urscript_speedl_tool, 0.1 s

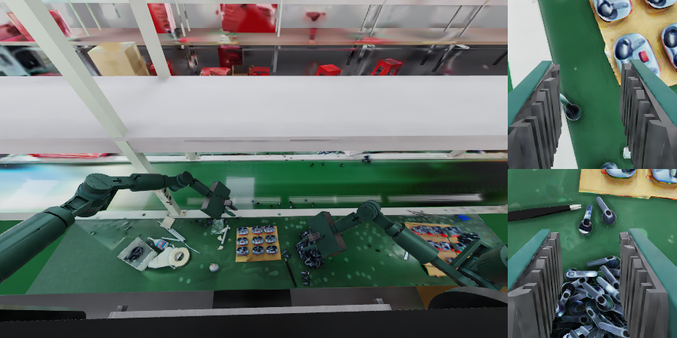R 230 788 233, -49 87 -8, -17 0 99, 25. L -98 802 393, 59 80 -12, -23 3 -97, 25. Base. Camera 930, 1 76 64, 100 -1 0

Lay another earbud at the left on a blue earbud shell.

speedl(in_tool([0.000, 0.000, 0.000, 0.00, 0.00, 0.00]), a=5) # right
rq_move(174) # right
speedl(in_tool([-0.166, 0.001, -0.078, -0.04, -0.27, -0.09]), a=5) # left
rq_move(174) # left
set_base([0.000, 0.000, 0.00])
